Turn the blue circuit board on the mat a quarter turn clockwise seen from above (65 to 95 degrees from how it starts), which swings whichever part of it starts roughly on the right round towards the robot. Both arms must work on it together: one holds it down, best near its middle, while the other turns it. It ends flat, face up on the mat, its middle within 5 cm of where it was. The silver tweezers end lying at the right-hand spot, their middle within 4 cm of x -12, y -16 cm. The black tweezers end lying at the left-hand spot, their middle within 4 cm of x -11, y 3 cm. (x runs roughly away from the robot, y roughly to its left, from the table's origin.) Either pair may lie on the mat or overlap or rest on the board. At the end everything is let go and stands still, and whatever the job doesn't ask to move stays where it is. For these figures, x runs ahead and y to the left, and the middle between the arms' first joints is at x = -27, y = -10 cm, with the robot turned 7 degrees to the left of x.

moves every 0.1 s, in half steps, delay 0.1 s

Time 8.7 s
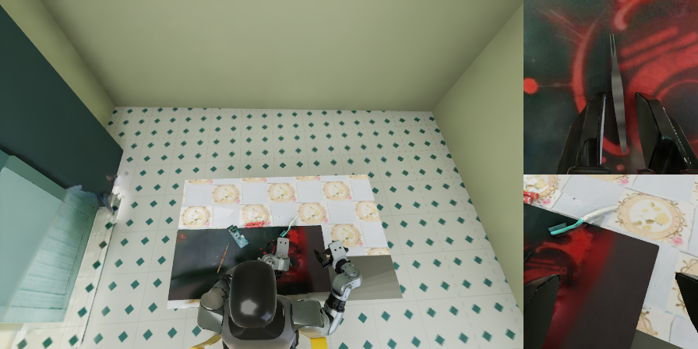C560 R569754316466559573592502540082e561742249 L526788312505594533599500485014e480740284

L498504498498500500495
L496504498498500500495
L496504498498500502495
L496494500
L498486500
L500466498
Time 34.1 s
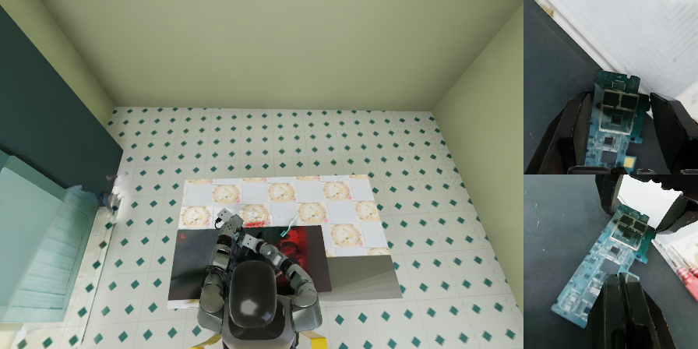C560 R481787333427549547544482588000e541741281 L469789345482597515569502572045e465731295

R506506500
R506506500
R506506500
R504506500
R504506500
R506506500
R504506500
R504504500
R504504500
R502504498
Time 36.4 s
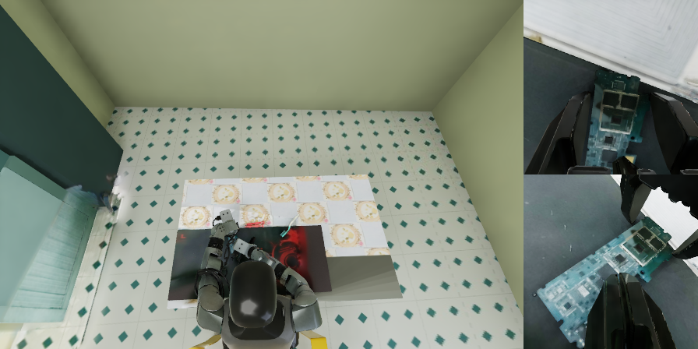C560 R472787328430551550548482586000e537742278 L468788341492597521594500534045e457733293

R481502485 L500494498502542502490
R483504487498504500500 L502498496500542502490
R485504489 L502500498502540502490
R488504491500504500500 L508502500502536502514
R492504492 L512502503502530502506
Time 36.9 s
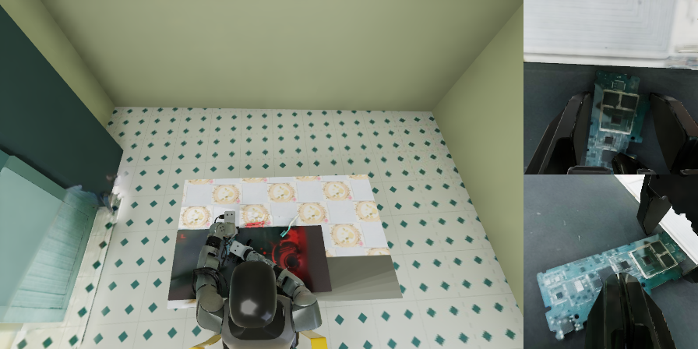C560 R469787326432551552551482584000e534743277 L469789340500597522600500502046e455731294

R499504490500504500500 L522502501500518502510
R503504488 L528502499500506502505
R505502486 L532502496500500502508
R505502486498502500500 L534502494500498500505
R505502484 L537502490498496498505
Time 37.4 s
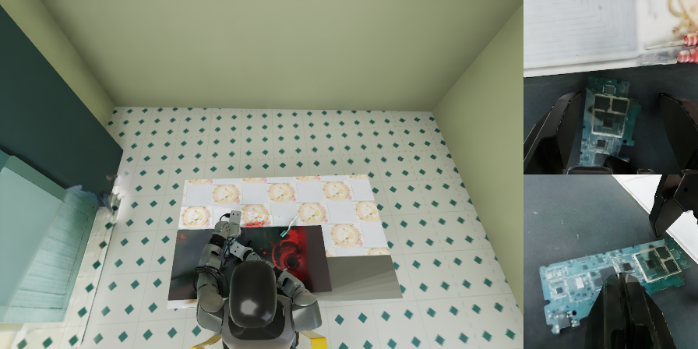C560 R470787326434551555554481582000e534743275 L474789340500597524600503491059e457730295

R505502484498504500500 L537502488
R503502486 L529502489
R501502488 L521502489
R499502490 L514504493
R499502490 L508502494
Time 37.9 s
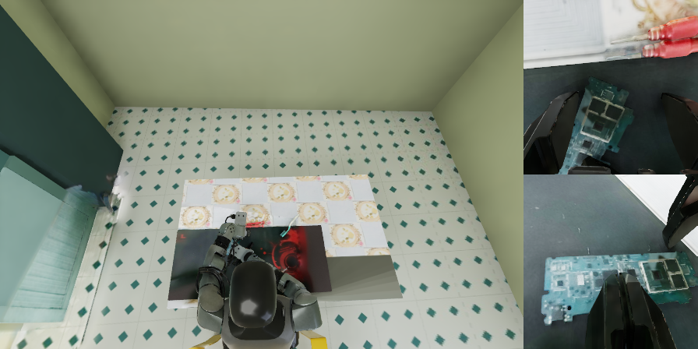C560 R471787325436551557556481581000e535744274 L480789339499597524600503491063e460731294

R498502492 L506502496
R498502492 L506502496
R498502494 L504502496
R498502494 L502502496
R498502496 L502502496
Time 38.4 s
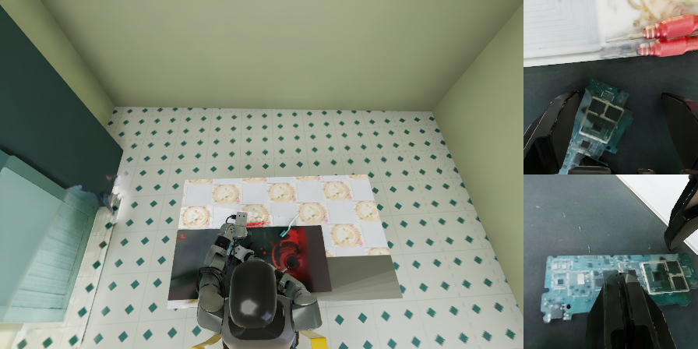C560 R471787324436551557556481581000e536744274 L480789339500597524600502491063e460732294

R498502496 L502502496
R498502496 L500502498
R498502496 L500502498
R498502496
R500502496 L504502496500506500500
R500502496 L506502492500510500500
R502502492500502502500 L513502487500522500500
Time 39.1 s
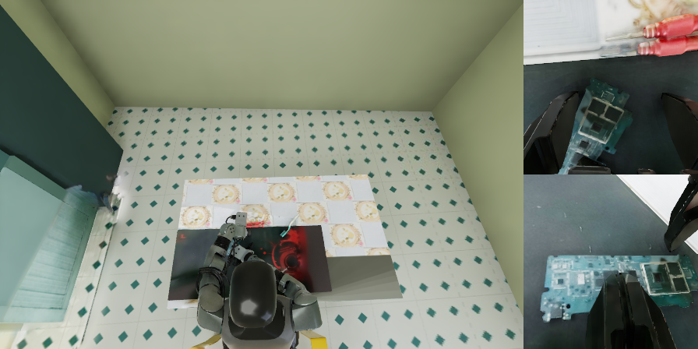C560 R471787324435551557556482581000e536744273 L481789338501597523600501492063e460732294

R503502490 L519500481500530500500
R502502492 L513500483500528502500
R502502494500502498500 L509500486502524502500
R502502496 L502500492502514502500
L498500498502508502500
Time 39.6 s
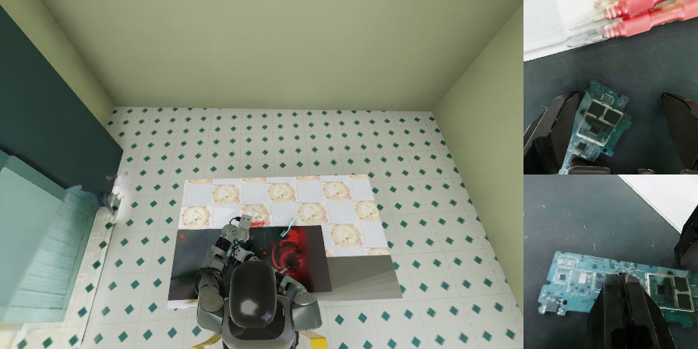C560 R471787323436550558557482580000e536745272 L485789335506597522597500475063e459733293

hold
L496500502
L496500502
L496500502
L496500502
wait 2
R502496500 L496498502
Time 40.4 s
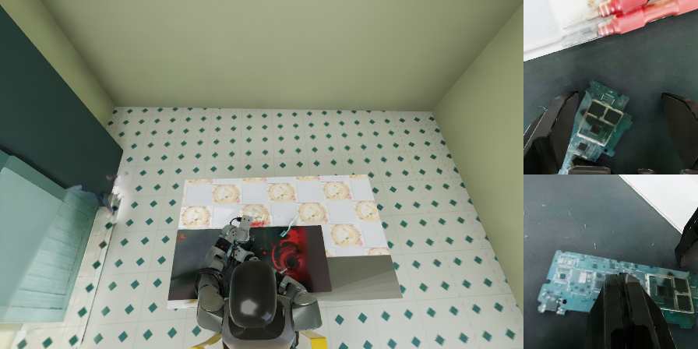C560 R471787323436551558558481580000e537745272 L485789335506597522596500473063e459733293

R502492500 L494494504
R508482492 L494492504
R515472487 L492490506
R545456474498506506514 L492492506502504502500
R572444466498512508509 L492492506502508500500
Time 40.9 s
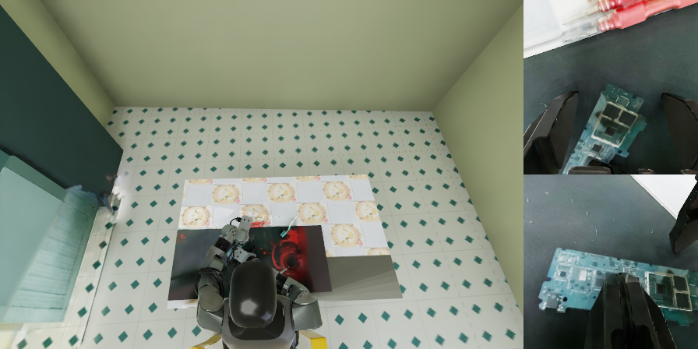C560 R475787320438554557557481580002e541745269 L484789334506598521596500472063e459732293

R590428467497522514516 L488492501504524500500
R593418475499526516509 L482492497504536502500
R597416481499530518518 L480492493504544502500
R599418483499530516512 L482492493504544502500
R585426490501528516514 L486494495504534502500
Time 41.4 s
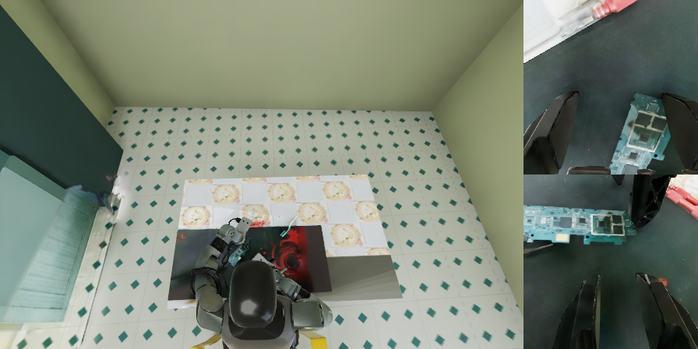C560 R499779310448559562571489570027e557743255 L482788332512598518588498452063e454730293

R570434496503524514508 L490494499504526502500
R546448504505516512507 L496494506506514500500
R530458508505510510500 L495492512506504502500
R511468511508506508500 L499492514506500500500
R501474510508504508500 L497494512
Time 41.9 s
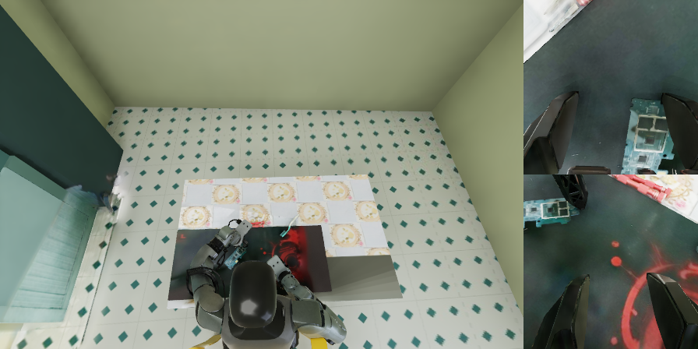C560 R513772306455559567580494560040e565738245 L480788330514598516580498439063e451728293

R495478512508502506500 L495494514
R493478512508500506500 L495492516506498502500
R493480510506500506500 L495494512
R493482510506500506500 L496496508
R495484510506500506500 L498498504
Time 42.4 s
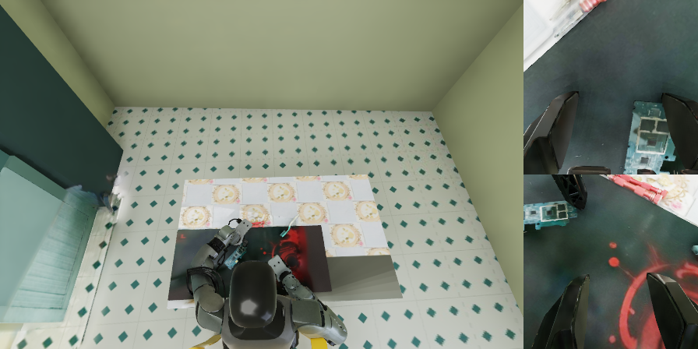C560 R513771307455558568581494559040e566738244 L480788331514598517580500439063e451728294

R496488508504500504500 L500498504
R498494504
hold
hold
hold
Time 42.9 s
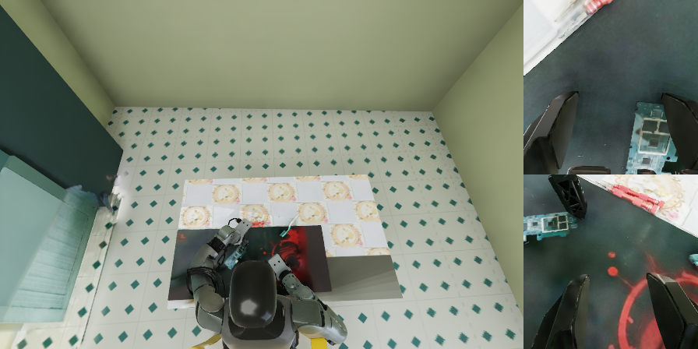C560 R513769308454556569581495559040e566738245 L480788331513597518580500440063e451728294

L502492500
L502484500
L502480492
L505478484
L508488464
L511498444
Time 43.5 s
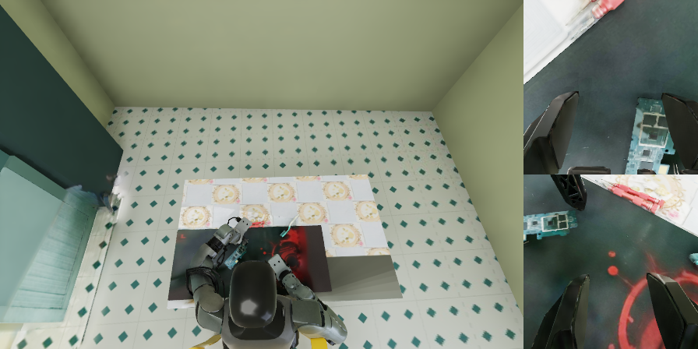C560 R513769308454556569581495559040e566738245 L479784331512597520580502440063e450728293

L513500443498504496500e473516475
L515496451500506496500e473506481
L512498461
L518504463494504496500
L509502478
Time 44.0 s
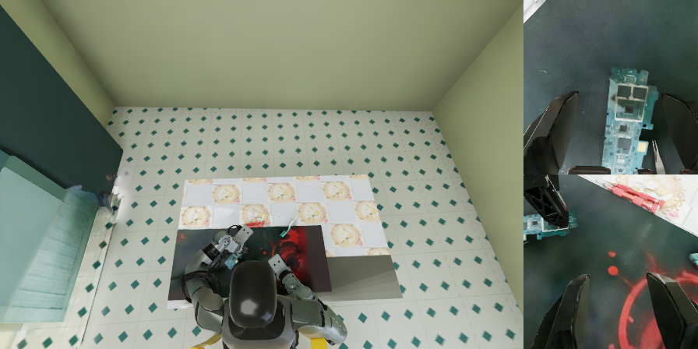C560 R513769308454556569581495559040e566738245 L481784322513597520579502439063e446731289

L505504486
L505502488
L505504490
L505504490
L503504490
L502502492
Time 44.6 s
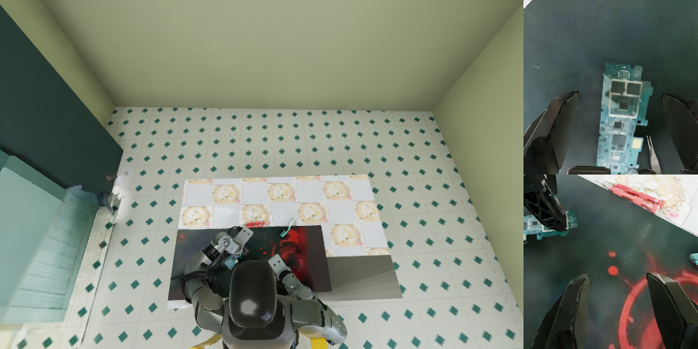C560 R513769308454556569581495559040e566738245 L481784321513597519579501439063e445731289

L502500494
hold
hold
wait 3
L500506500
L502512498
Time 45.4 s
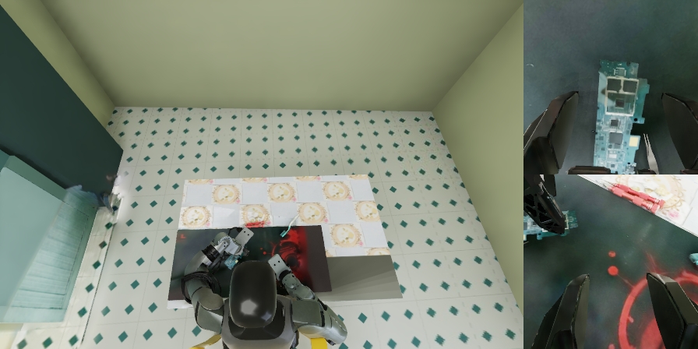C560 R513769308454556569581495559040e566738245 L482784320514597518579500439063e445731288

L500512502
L498514504
L500516502
L500514502
L500512502e498494504
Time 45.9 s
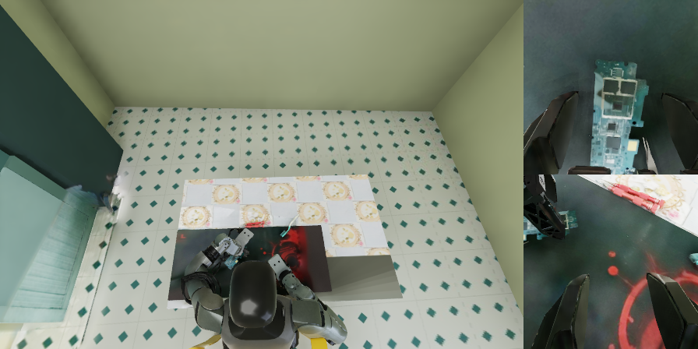C560 R513769308454556569581495559040e566738245 L482787319515597517579499438063e445732288

L500512504e498494504
L498514504
L500514502
L500514504
L500500500500500500500
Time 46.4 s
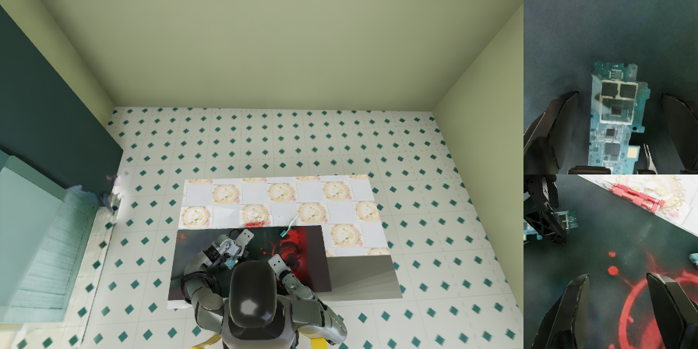C560 R513769308454556569581495559040e566738245 L482789319515597517579499438063e445731288

L500500500
hold
hold
L500502500500500500471
L500502500500500500471
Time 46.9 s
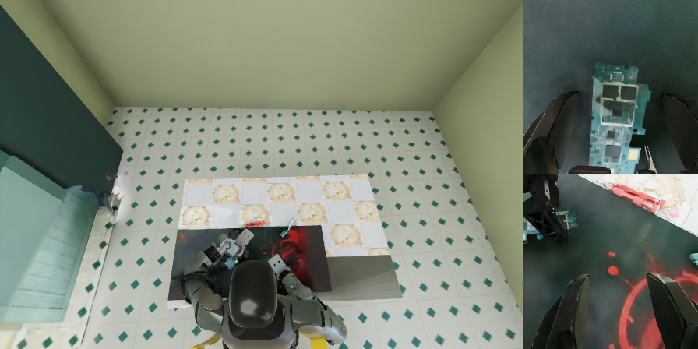C560 R513769308454556569581495559040e566738245 L482789320515597518579499438058e445731288

L500500500500500500482
L500500500500500500490
L500500500500500500490
L500500500500500500490
L500496500
L500490500
L500484500
L500476504
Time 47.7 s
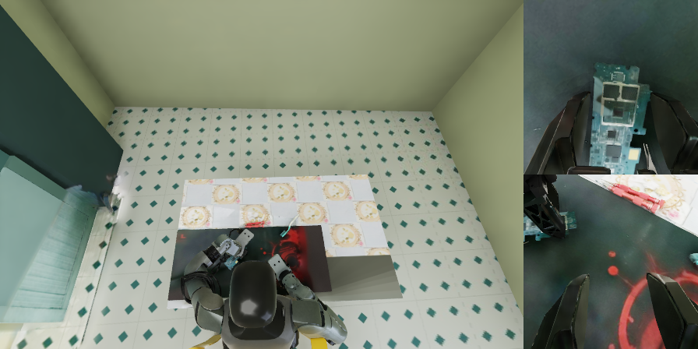C560 R513769308454556569581495559040e566738245 L482788319515597516579498438045e445731288

L500480506
L502486506
L502492504
L502492504
L502494504
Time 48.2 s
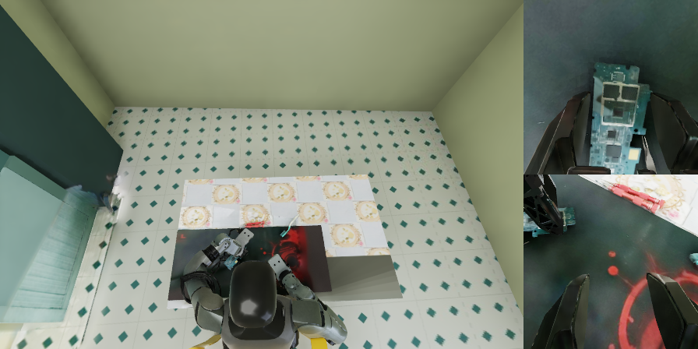C560 R513769308454556569581495559040e566738245 L482786319515598516579498438045e445731289

L500494506
L500496504
L500496504
hold
hold
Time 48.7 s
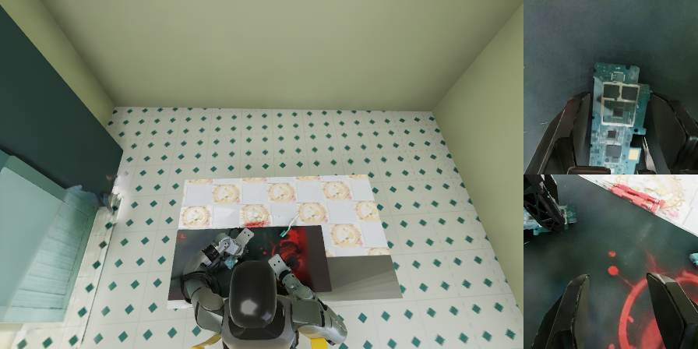C560 R513769308454556569581495559040e566738245 L482786320515597517579498438045e445730289

hold
L500500506
L499500514
L498502532
L496504546
L495506552
L492508548
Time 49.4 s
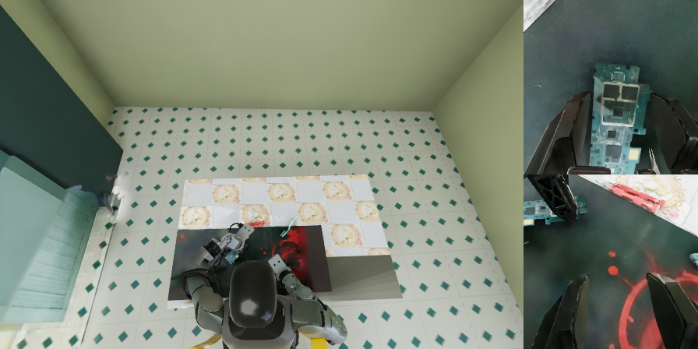C560 R513769308454556569581495559040e566738245 L483784326517597517578498438045e447728292

L492510540
L492510532
L493508524
L493510520
L495512518
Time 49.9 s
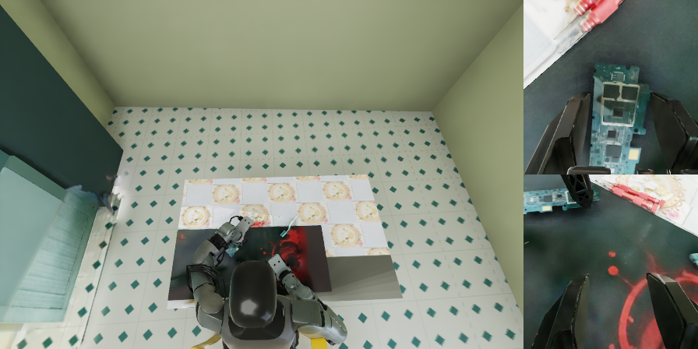C560 R513769308454556569581495559040e566738245 L482785333516597517579497439045e452724296

L497512516
L495510512
L496510508
L496510506
L498512504
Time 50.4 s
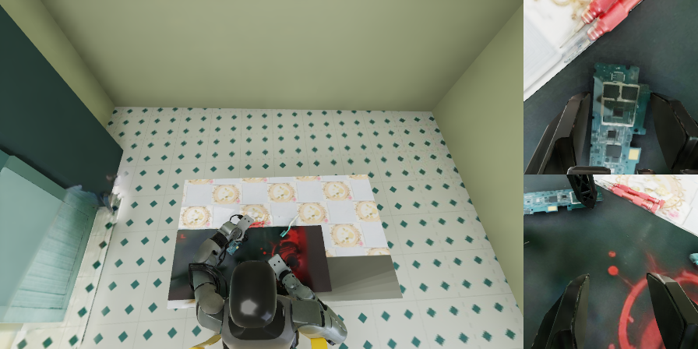C560 R513769308454556569581495559040e566738245 L482787335516597516579497439045e454724297

L498512504
L498510502502500502519
L496508500502500502519
L496506500502500502514
L498502502
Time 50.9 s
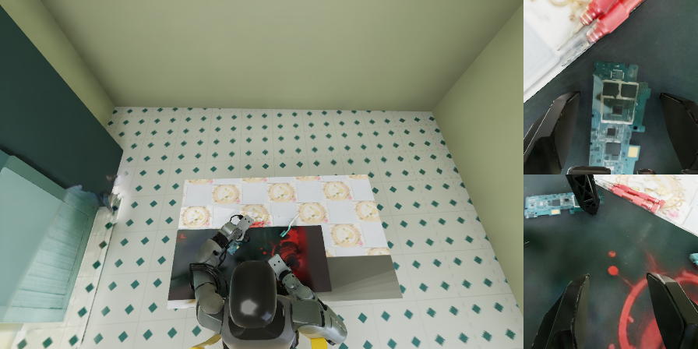C560 R513769308454556569581495559040e566738245 L482788335516597517579498439062e454724297

L496502502
L496502502
L496502502
hold
hold
hold
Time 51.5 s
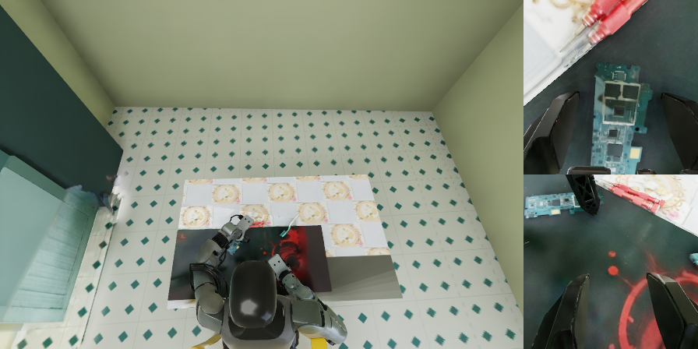C560 R513769308454556569581495559040e566738245 L482788336516597518579498439063e454724297

hold
L500494500
L500488498
L500478498
L506466500
L504462500
L500462500
L468462498509496490500
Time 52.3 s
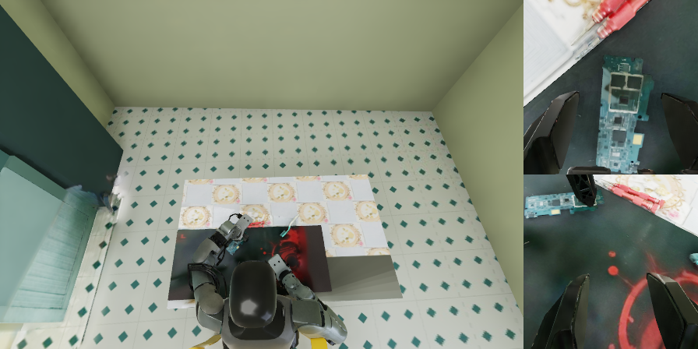C560 R513769308454556569581495559040e566738245 L480784336514597518579500439063e451723296

L440460499517492487500
L410456499527486479500
L412450499531488476500
L410448503533488474500
L421450508533490476500
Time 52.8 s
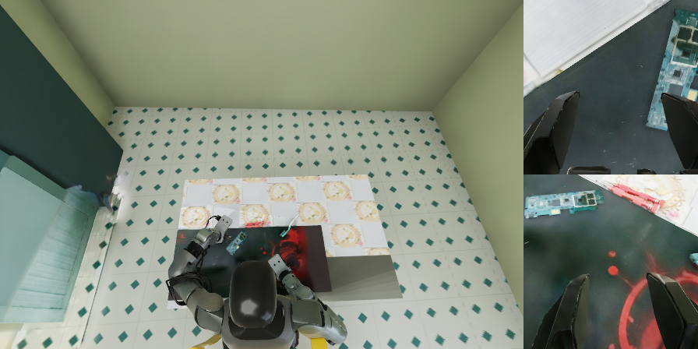C560 R513769308454556569581495559040e566738245 L459778334518593532586501449063e434720285

L433456511529492479500
L443460513527494483500
L465470512521496487500
L475476511514498491500
L489484509508500494500
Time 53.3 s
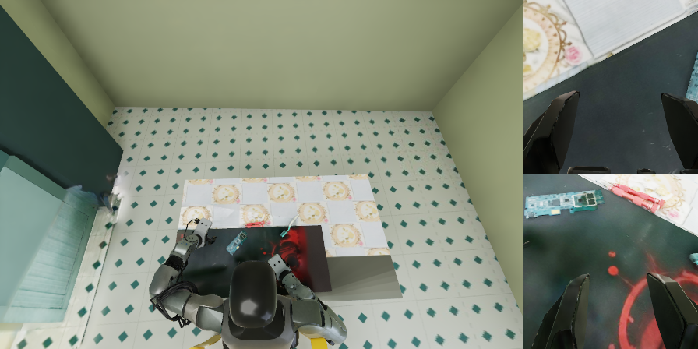C560 R513769308454556569581495559040e566738245 L446772334526584548589498454063e424714273

L490488507
L494494504
L494494504
L494494504
L494496504
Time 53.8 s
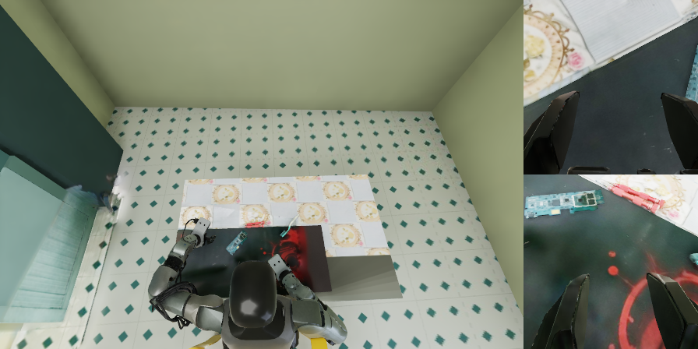C560 R513769308454556569581495559040e566738245 L445771334528582549589497454063e424713272

L496496502
hold
hold
hold
hold
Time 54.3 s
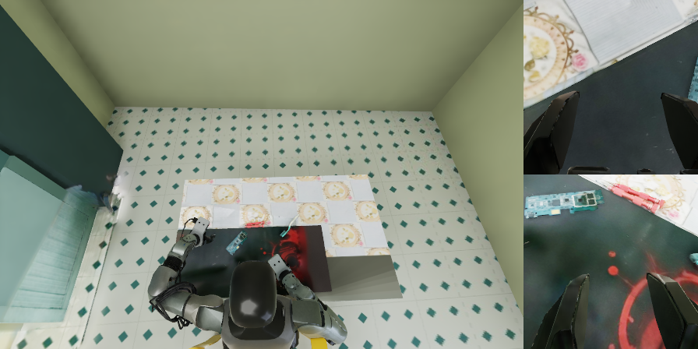C560 R513769308454556569581495559040e566738245 L445770335528582550589498454063e424713272

hold
hold
hold
hold
hold
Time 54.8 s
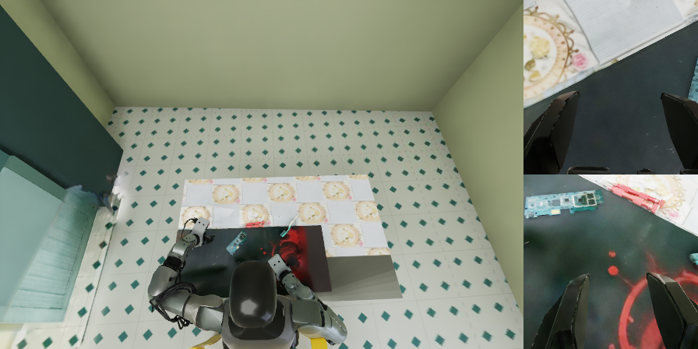C560 R513769308454556569581495559040e566738245 L445770335528582550589498454063e424713272

hold
hold
hold
hold
hold
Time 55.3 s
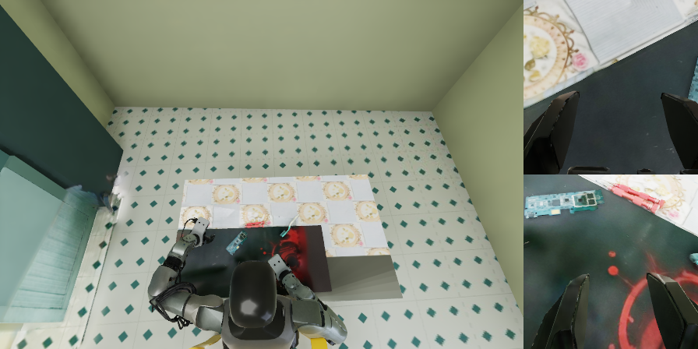C560 R513769308454556569581495559040e566738245 L445770335528582550589498454063e424713272

done
